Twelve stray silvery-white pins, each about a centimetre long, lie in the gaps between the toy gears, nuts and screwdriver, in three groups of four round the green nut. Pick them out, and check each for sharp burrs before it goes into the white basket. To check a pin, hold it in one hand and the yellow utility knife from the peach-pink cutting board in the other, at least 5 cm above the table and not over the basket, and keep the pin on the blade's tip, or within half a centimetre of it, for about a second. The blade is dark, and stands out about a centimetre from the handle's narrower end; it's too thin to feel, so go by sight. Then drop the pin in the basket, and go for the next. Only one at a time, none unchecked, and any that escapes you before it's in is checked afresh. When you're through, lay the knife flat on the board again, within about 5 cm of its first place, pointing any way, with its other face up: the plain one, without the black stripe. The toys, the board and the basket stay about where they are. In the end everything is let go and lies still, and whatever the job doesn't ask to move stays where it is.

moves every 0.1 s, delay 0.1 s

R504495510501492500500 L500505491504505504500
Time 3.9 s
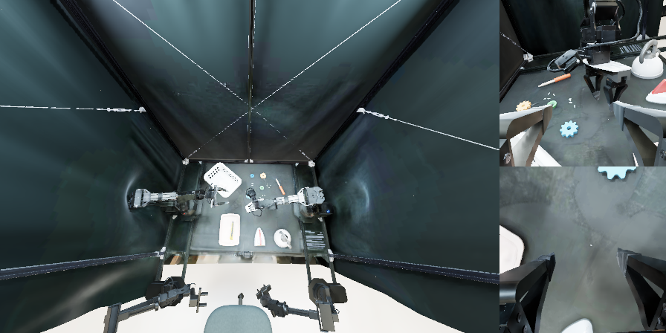C564 R506800309475596513588517545063 L467761318596529503502483598063

R508491520502485499500 L501510483508510509500
R509483527502481500500 L502512477512515511500
R508479528502480501500 L504511475514517512500
R508480528502480501500 L504510475516518512500
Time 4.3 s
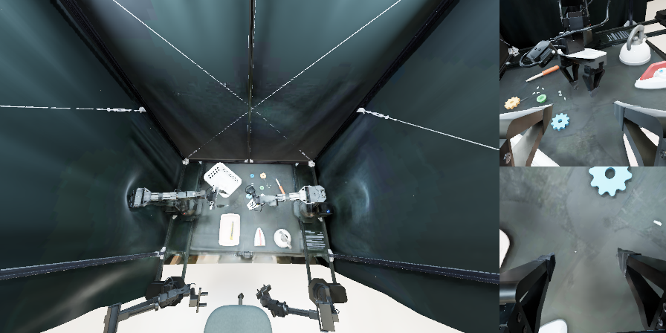C564 R509798315475596511578513562063 L466765313592539495514479597063

R509481526502479501500 L503511475516518511500
R509482527502480501500 L504510476515517511500
R509483527502480501500 L504508476514516510500
R510484528502480501500 L504508477514516510500
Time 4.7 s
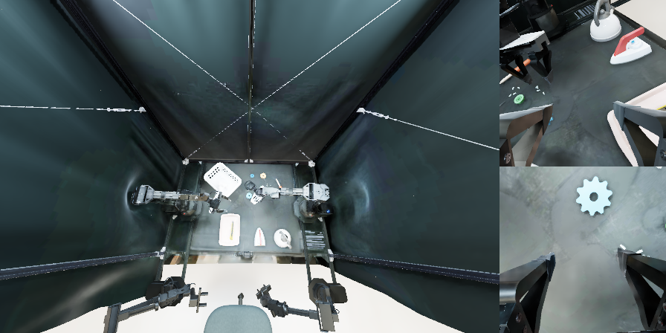C564 R512793326474596507558510581063 L467770304582555484537470588063

R510486528502480501500 L505507477513516510500
R509486529502480502500 L505508477512516510500
R509486528502480501500 L505508477512515510500
R507484528502480502500 L505509477511515510500
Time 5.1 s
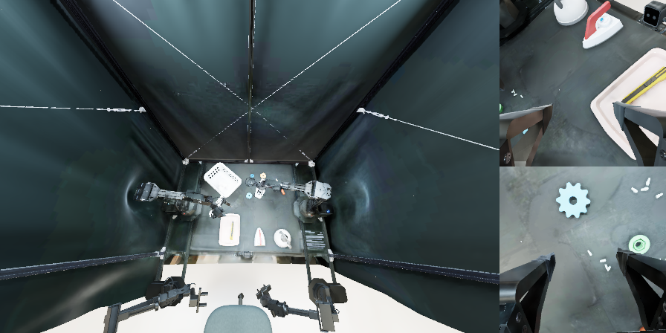C564 R517791336475597503535506593063 L467776295568570478558466574063

R506483528503480502500 L505509477511516510500
R505482529503480503500 L505509477511515510500
R504482530503480503500 L506509477511515510500
R505483530502480502500 L506508476510515509500
